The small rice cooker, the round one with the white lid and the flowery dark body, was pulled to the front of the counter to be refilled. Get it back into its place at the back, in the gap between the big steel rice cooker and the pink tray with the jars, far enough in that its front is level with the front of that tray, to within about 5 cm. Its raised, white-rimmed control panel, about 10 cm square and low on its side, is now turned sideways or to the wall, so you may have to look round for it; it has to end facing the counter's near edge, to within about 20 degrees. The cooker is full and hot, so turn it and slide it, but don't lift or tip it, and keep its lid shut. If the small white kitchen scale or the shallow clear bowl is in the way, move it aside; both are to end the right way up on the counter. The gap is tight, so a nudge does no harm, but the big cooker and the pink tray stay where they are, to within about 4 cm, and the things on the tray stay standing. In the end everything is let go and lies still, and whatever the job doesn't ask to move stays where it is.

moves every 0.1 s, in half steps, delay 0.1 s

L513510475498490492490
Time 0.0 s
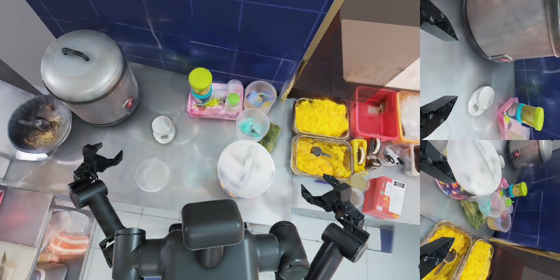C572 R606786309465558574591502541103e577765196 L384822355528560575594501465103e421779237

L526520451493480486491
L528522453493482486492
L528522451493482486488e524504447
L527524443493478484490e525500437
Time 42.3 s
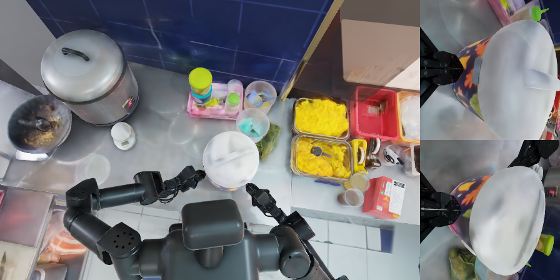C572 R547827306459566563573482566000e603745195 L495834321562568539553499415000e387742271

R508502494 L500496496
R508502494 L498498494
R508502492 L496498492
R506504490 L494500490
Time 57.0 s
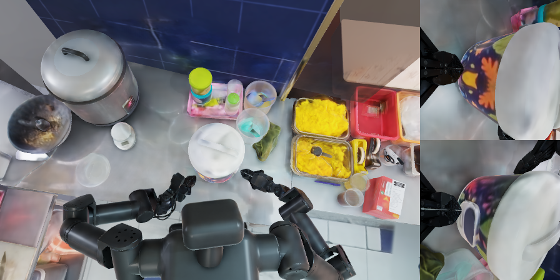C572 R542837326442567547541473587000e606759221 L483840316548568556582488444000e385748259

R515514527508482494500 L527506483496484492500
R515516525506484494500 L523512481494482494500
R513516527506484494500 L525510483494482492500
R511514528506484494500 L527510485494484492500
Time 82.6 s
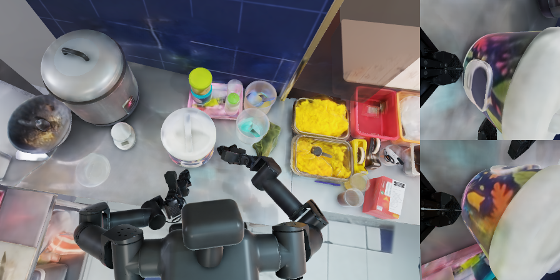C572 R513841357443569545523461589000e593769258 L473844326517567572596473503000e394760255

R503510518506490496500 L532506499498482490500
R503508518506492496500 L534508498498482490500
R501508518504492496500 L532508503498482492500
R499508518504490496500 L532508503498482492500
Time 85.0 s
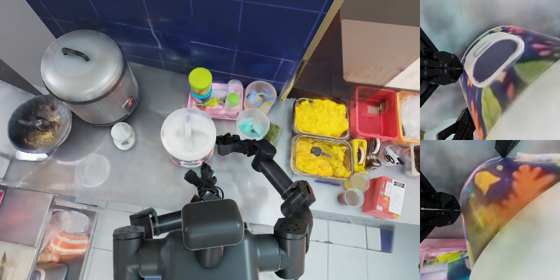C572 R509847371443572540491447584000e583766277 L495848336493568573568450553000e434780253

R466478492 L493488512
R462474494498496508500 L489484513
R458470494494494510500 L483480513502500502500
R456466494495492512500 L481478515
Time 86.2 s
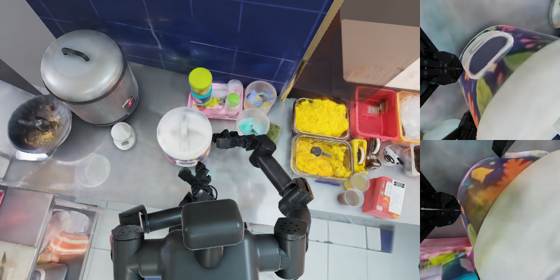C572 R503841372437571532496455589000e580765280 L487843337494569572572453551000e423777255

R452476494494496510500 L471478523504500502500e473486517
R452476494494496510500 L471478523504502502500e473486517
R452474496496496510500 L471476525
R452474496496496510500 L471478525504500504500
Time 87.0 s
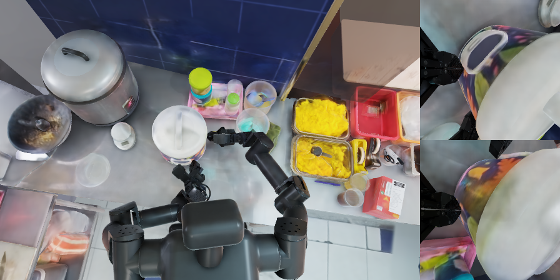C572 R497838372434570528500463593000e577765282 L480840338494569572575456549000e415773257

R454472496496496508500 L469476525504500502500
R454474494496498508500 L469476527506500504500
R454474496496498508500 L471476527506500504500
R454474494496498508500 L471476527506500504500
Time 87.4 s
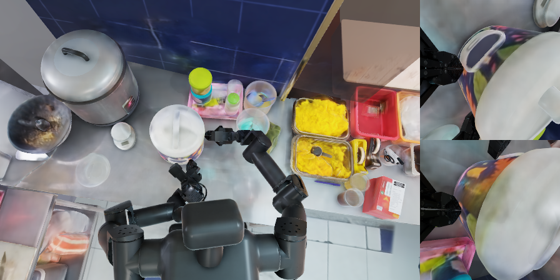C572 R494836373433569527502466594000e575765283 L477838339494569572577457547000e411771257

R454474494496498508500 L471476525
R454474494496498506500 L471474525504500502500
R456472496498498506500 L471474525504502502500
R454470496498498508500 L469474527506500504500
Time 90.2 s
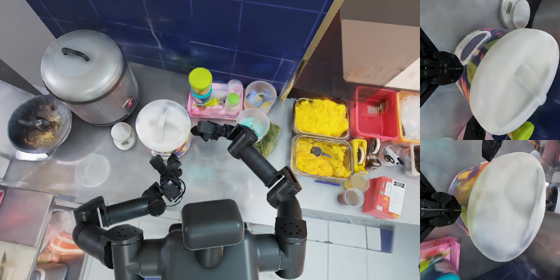C572 R478825375432568527515477596000e569762288 L456829343495569572586466538000e391757258

R496498498 L498498502
R496500498 L498498502
R496500498 L498496502
R508500498 L504498492
R520498499 L507498482
R520510493498504500500 L505508478500504502500
R511520487496510502500 L499520482500508504500
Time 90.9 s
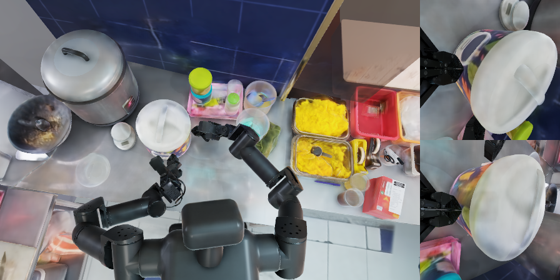C572 R481825375432568527516478596000e571763286 L456829341495568573587467537000e391757257

R503526478494510502500 L493524486500508506500
R505526480494510502500 L489524486498508506500
R505524482494510502500 L491524486498508506500
R505526482494510502500 L489524486500508506500
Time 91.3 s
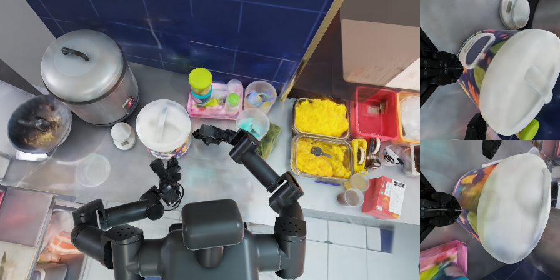C572 R481830371432567530524482595000e572766283 L454833340496568573590470532000e390756256

R503518486496508502500 L494518490500506504500
R499520486496508502500e508504494 L492520490498506504500
R497522484496510502500e506504492 L492520494498508504500
R499526482494508500500 L488522495498508506500
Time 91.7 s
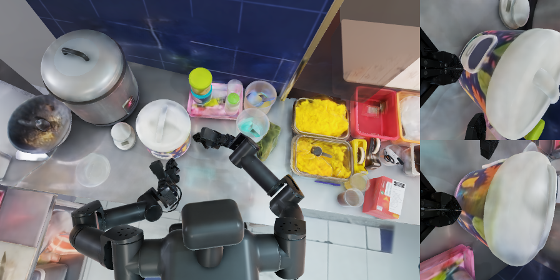C572 R481833368433567533531485594000e572768280 L453836338499568574592472527000e389756255

R495524480494508502500 L488522497500508506500
R495526480494510502500 L488522497502508506500
R493526478494510504500 L488522497500508506500
R493518484496508502500 L492518494498506504500
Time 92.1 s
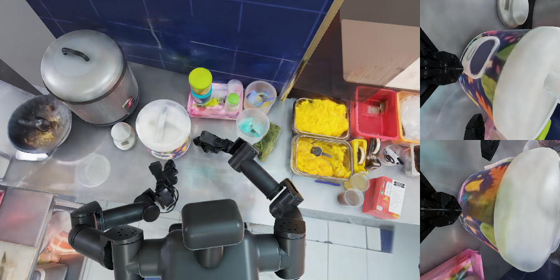C572 R481839365434567534537489592000e572770277 L451840338500567574594475522000e388755254

R493518484496508502500 L492516496500506504500
R489518484496510504500 L490520498500508506500
R491524480494510504500 L488522497500508506500
R491524478494510504500e498506490 L488520499500508506500
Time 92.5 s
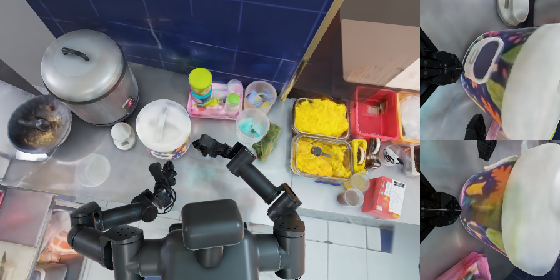C572 R480842362435567537543492590000e571772273 L449844338502567574596478517000e388755254

R491526482494510502500e498504492 L488520499500508506500
R495528480494508500500 L488520499500508506500
R495520484496508502500 L490516498500506504500
R487518487496508502500 L490514508500506504500
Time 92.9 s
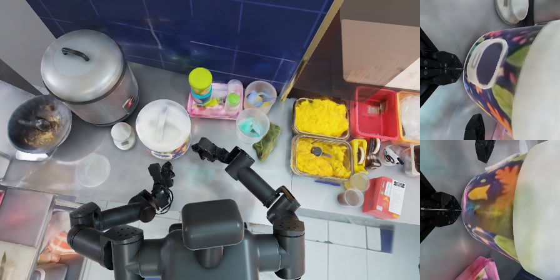C572 R479847359437567539549496587000e569773271 L447847338503567574597481513000e388754254

R479518489494510504500 L491514518502508506500
R475516489494510504500 L489512523502508506500
R480504497496506502500e490498508 L497500520
R480492505e497492520 L499488522
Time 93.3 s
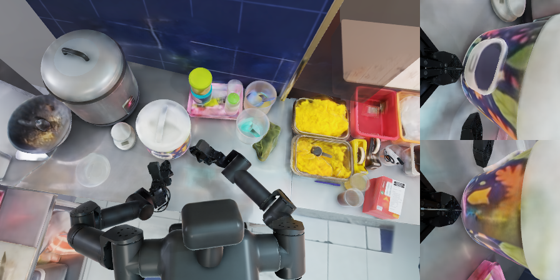C572 R475849357437567541555501583000e566774270 L445850341504567574599485508000e388754255

R488484511 L501482520
R494484508 L499480518
R492482506 L497480514
R492482506 L495480514
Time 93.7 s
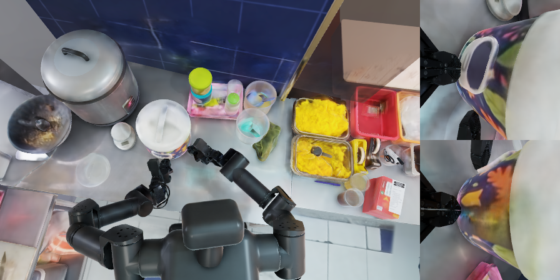C572 R473847358438567540555500584000e566773272 L445847343505567574599485507000e387753256

R490478510 L495476520
R489474517e507488522 L493474524
R485468521504500502500e507486526 L491470528
R483464525508498502500 L491466532
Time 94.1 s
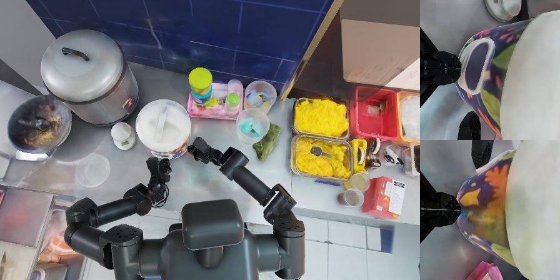C572 R473846359439569540555501583000e567772274 L444846343505569572599485507000e386751257

R479462525510498504500 L490464537506498500500
R477460523510498506500 L490464537506498500500
R475460523510498506500 L490462539506498500500
R475460523510498506500 L490462540506500500500
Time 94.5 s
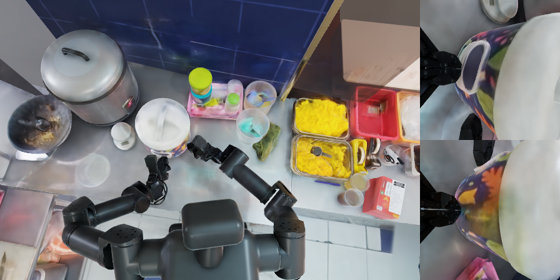C572 R473843362439567542555498583000e567771276 L442843345504569572599486508000e384749257

R473458523510496504500e499488520 L492462540508500500500
R473460523510496504500e499486522 L492460540508498500500
R475460523512496503500 L492460540508498500500
R477462521512498505500 L494462538506498500500
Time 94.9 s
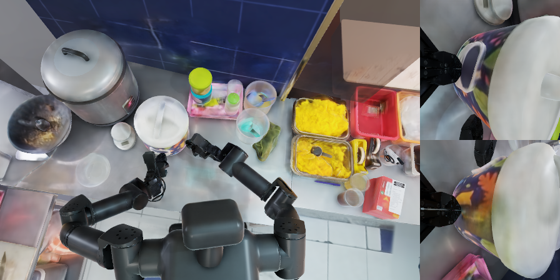C572 R471839365438565545554493584000e567770278 L440840349504569572599486508000e383747258

R477462521512498505500 L494462536506500498500
R475462521512496503500 L492462538508500498500
R475464521512496503500 L490462539508498500500
R475462521514498503500 L492462538506498500500
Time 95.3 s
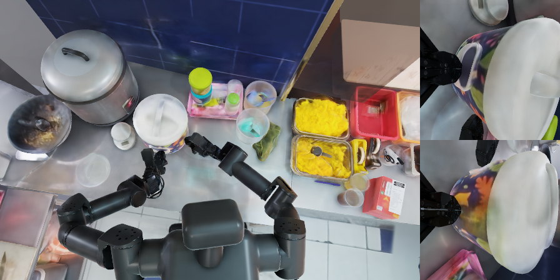C572 R470836368438561548553488584000e567769279 L439837351504569573599486507000e382745258

R473462519514498503500e499488518 L492462538506498500500
R473462517514496503500e499486522 L490460539506500500500
R475460519514494501500 L492460538506500500500
R477462521514496501500 L492460538508498500500
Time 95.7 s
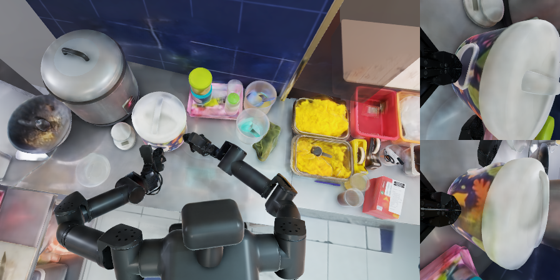C572 R468832371437558552552482583000e567768281 L437834354504569572599487507000e382743259

R477462521514496501500 L492460538508498500500
R475462519514496501500 L492460536508498500500
R473462519514496501500 L492460538508500500500
R473462517516494503500 L492460538506500500500
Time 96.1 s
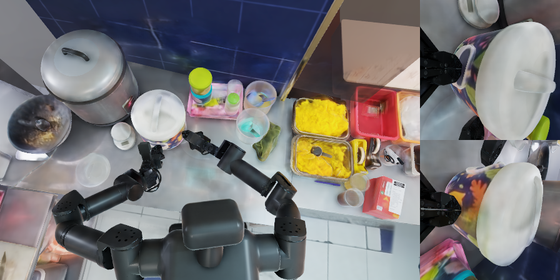C572 R467829375438555556551474582000e567767283 L436831357504569573599487507000e381742260

R473462517516494503500 L492460536506498500500
R473462515514496501500e495486518 L492460536508498500500
R475462517514496501500e497486520 L492462534508500500500
R479462515514494501500 L493464530506500500500
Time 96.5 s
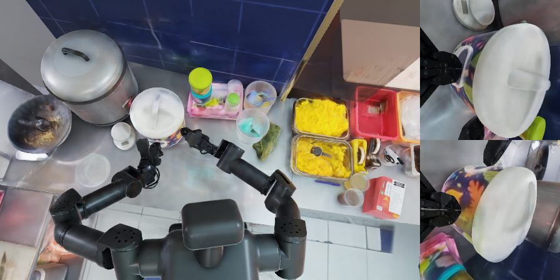C572 R465826377437551559549467581000e567765284 L434828360503569573599488508000e380740260

R488472509510496502500 L497470520
R494478502506498502500 L500476510506498498500
R498482498 L502480506506498498500
R498486496 L502486504
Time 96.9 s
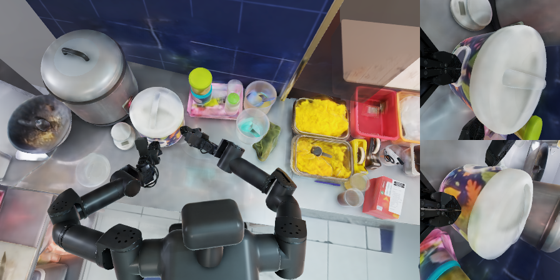C572 R465823378436548560548464580000e568765285 L434826360503568573599487508000e380739260

R500492496 L502490500
R504496496 L502492498
R506498498 L502496496
R510502498 L502500492
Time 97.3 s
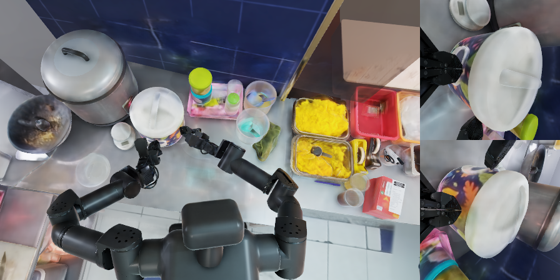C572 R465822377435547560548464580000e569765285 L434825360503566575599486508000e379739259

R508502498 L502502490
R508502498e512492505 L504502490
R508500498e512492505 L503504488
R508500500 L503504488
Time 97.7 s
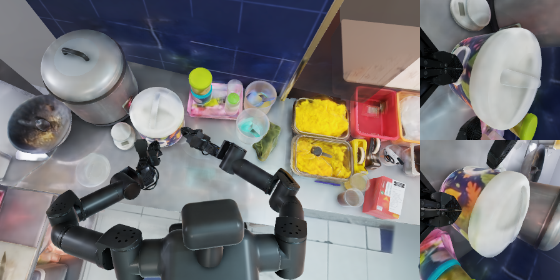C572 R467823376435547560548464580000e571764285 L434824359503566575599486508000e379739258

R506498498 L501506488
R508500498 L501504488
R508502498 L503504486
R508504496 L503504488
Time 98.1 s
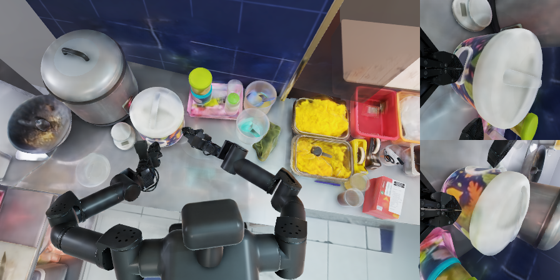C572 R468822376436547560548463580000e572764285 L434825357503566575599486508000e379739258

R504502496 L502504492
L502504494
L502504496
L502504496
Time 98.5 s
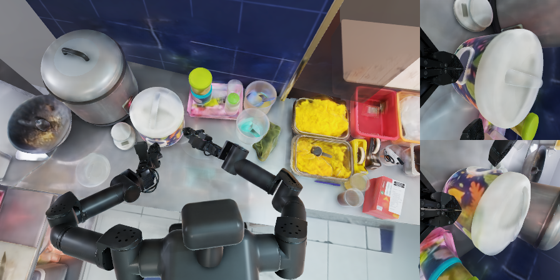C572 R469822376436547560548463580000e573764284 L434825356503566575599486508000e378739257

L502502496
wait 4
R498510496496502502500 L496512498500504504500
R496520492492504504500 L490522498500510504500
R496526490490506504500 L486530495498510504500
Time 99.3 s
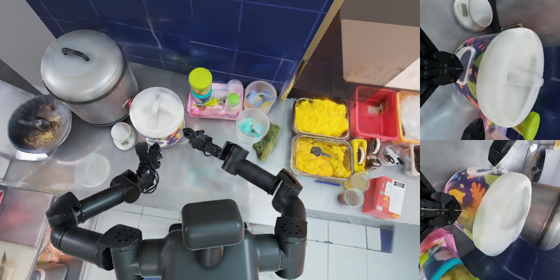C572 R469825375436548560549466580000e572765284 L435827356505566575599487504000e378739257

R494524490490506506500 L482528495500508506500
R494524490490506506500 L484528495500510506500
R494526490490506504500 L484530495498510506500
R494514494492504502500 L488520497498506504500
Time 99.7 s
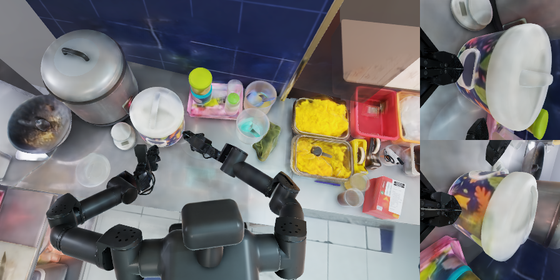C572 R468830373436550559554474580000e570767282 L432832355508566574600491497000e378739257

R494514494492504504500 L488520501500506504500
R492518494492506504500 L488524503500510504500
R491526488490506504500 L486530501498510506500
R490524490490506506500 L486528501500510506500
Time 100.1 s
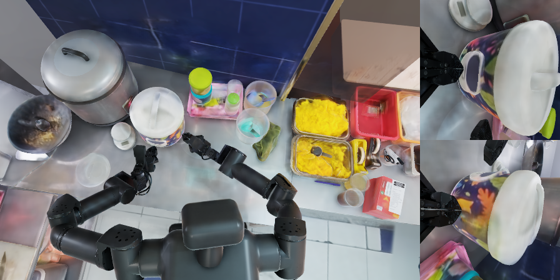C572 R466834371437552558557480580000e568768281 L429837355510567574599495491000e379740257

R492526492490506506500 L488528503500510504500
R492526490490506504500 L486528503500508504500
R494516492492504502500e492498504 L492518502500506504500
R492514494492504504500e492496506 L494520502500506504500
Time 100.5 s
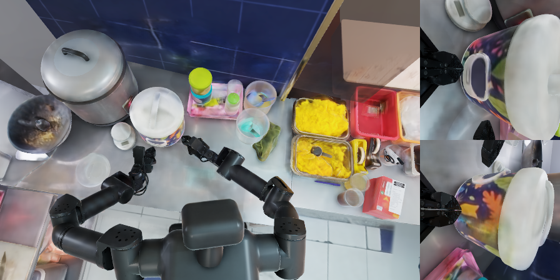C572 R465839369438553557561488578000e565769280 L427841355513567574599498485000e380741257

R492516496494504504500 L492524506500508504500
R492522494492506502500 L488528509500510504500
R488524491490506504500 L488528509500510504500
R490524492490506504500 L488526509500510506500
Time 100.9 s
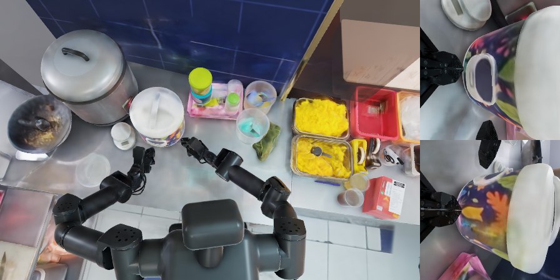C572 R464843368438555557564493576000e562769279 L425847356516567573598500478000e381743259

R492526492490506504500 L490526510500510506500
R492514494494504504500 L492516508500506502500
R486502503496504502500 L499502518502504502500
R480496509496504502500 L503496526
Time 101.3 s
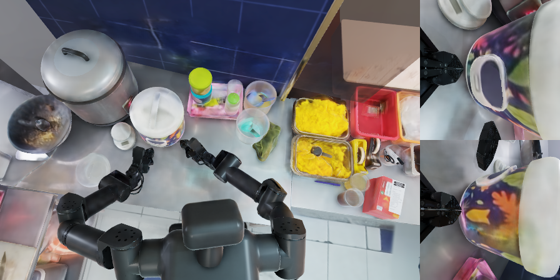C572 R463846367439556556567499574000e559770279 L423850358518567572596503473000e383744260

R481488513e487486521 L507488528
R487482515e497484524 L507482526
R493480514 L505476524
R496482510 L505476520
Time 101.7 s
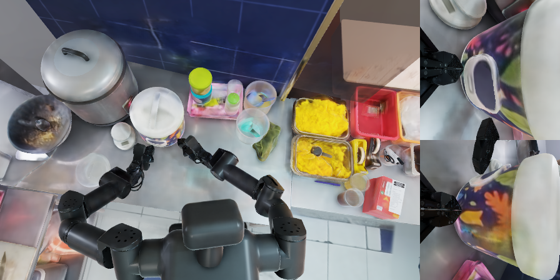C572 R460844369439556556568500574000e557768282 L425848361518567572596504472000e383744262

R498484508 L503476520
R498484510 L499476520
R499482514 L499470526
R499478518502500500500 L497466530
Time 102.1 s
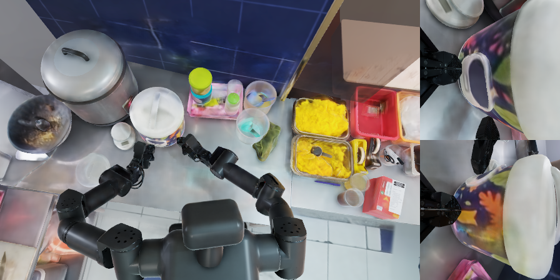C572 R459841370439556556567500574000e558767283 L425847362518569570596503472000e383743262

R499476520504500500500 L498462536
R497474522506500502500 L498458542
R495470526508500500500 L498454548508500500500
R495468530510498500500e501482524 L496450550508500498500
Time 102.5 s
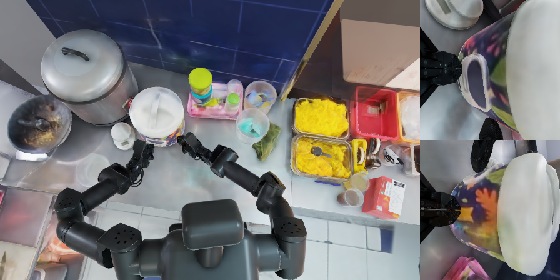C572 R460839372440556557567498574000e558766284 L424846363518570569596504471000e382741263

R491468528510498500500e499480524 L498448552508500498500
R493468528510498498500 L498450552508500498500
R491468526510498500500 L500450552510498498500
R491468526510498500500 L500450552510498498500
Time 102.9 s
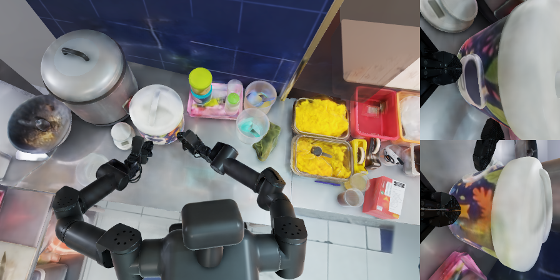C572 R460836376440554559566493574000e558764287 L423842366519570569596503471000e382740264

R489468527510498500500 L502450552508500498500
R489468527508498498500 L502448554508500498500
R487466525508498498500 L502448554510498498500
R487466525510498500500 L504448552510500498500
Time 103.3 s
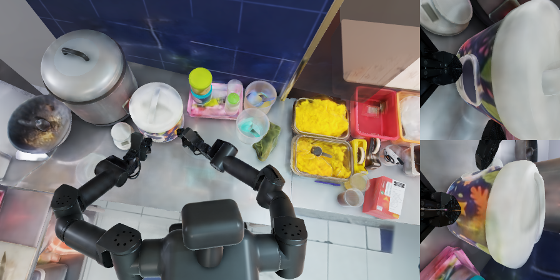C572 R459833379441553560565489575000e557763289 L422839369518570569596504471000e382739265

R487468523508498502500 L506448552510500498500
R487468523506498502500 L504448552510500498500
R487466525e495482518 L506448552508500498500
R487466525506500502500e495482520 L506448552508500498500
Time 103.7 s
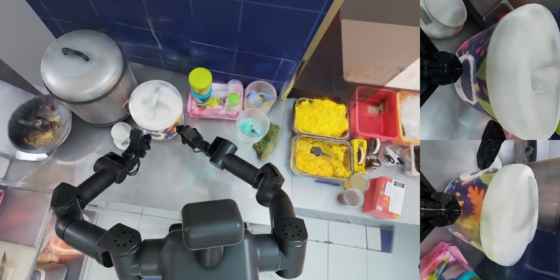C572 R459830382440552561565487575000e557761291 L422837373518571568595504470000e382738266

R489464527506500502500 L506446554510500496500
R487466523 L506448552510500496500
R487468523502502504500 L508448550510500498500
R487468523500504506500 L508446552510500498500
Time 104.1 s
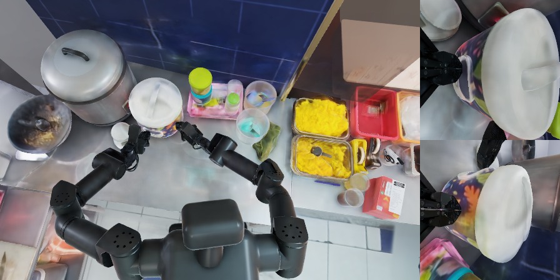C572 R458827386441551562566486574000e556759293 L421834376518570569595504470000e382737268

R487466523498504508500 L508446552508500498500
R487466523498504508500 L510446552508500496500
R489466523498504508500 L510446548510500496500
R489468519496504508500 L508446546510500498500
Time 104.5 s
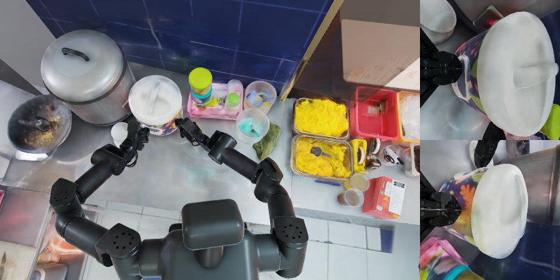C572 R458823389441550563568491572000e555758294 L420831380518570569595505470000e382736269

R494476510498502506500 L508454534510500498500
R498482502 L507460524510500496500
R502486498 L507466518508500496500
R504492496e514492507 L505472514508500498500
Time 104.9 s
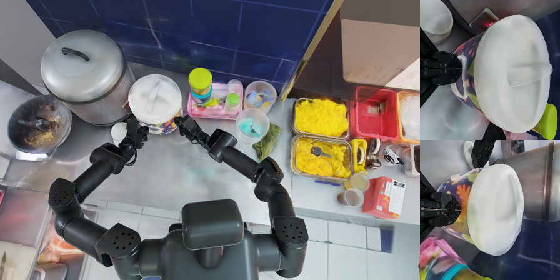C572 R457820390440549563569493572000e556757294 L420828380518570569595505470000e382735269

R506500496e514492507 L505476512506500498500
R506500496 L502480508
R504496496 L500484506
R506498496 L500488504
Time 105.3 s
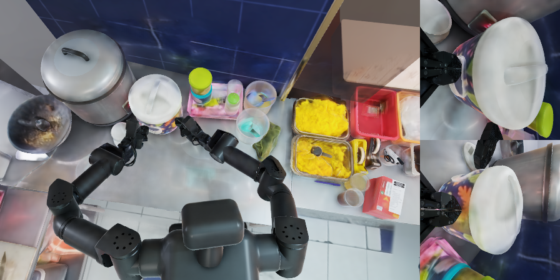C572 R458820389440549563569493572000e558757295 L420826380519568571595505470000e381734268

R506502496 L500492500
R506504496 L500494498
R504504494 L498498496
R506504494 L496498494
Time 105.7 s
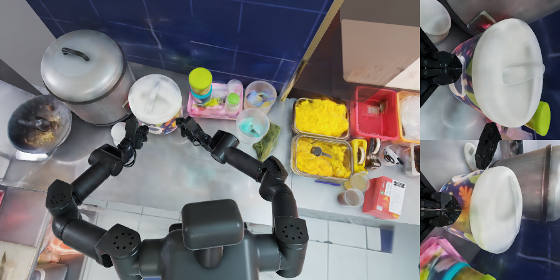C572 R459820388440549563569493572000e559757295 L420826380519567571595504470000e380734267

R506502494 L496500494
R506502496 L496500494
R506502494 L498500492
R506504494 L498502492
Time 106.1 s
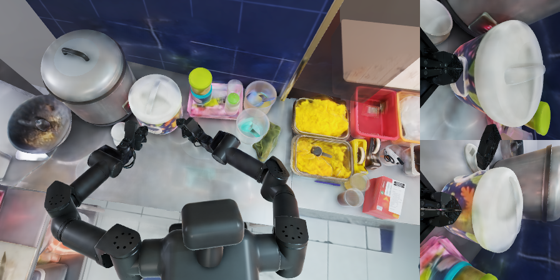C572 R460820387440549563569493572000e561757294 L419826379519567572595504470000e380734266

R504504496 L498502494
hold
Re500492508
Re500492508
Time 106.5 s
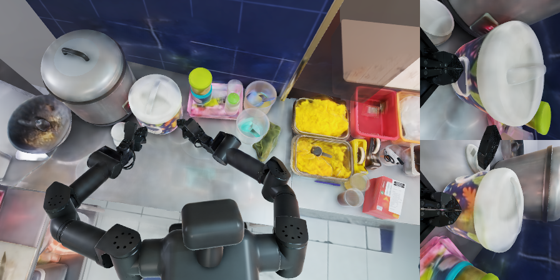C572 R461821385440549563570494572000e562757294 L419826378519567571595504470000e379734266

R500496504
R500498504
hold
hold
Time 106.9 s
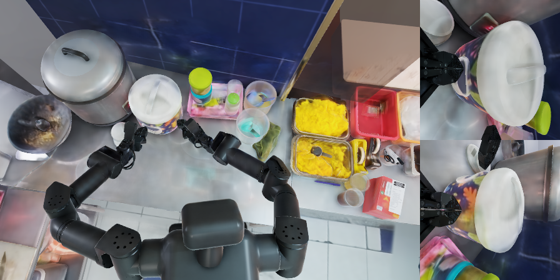C572 R461821386440549563569493572000e562757295 L419826378519567572595504470000e379734266

hold
hold
hold
hold
